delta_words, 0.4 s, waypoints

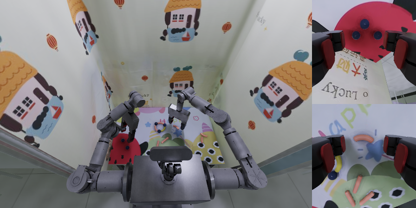R 201 1087 659, 7 99 12, 84 0 -54, 106. L -260 1043 522, -24 95 -19, 57 -2 -82, 106. Camera 1162, 0 76 65, 100 0 0

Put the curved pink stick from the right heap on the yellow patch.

R right 7 down 55 away 12 tipaway 0 L right 0 close 1
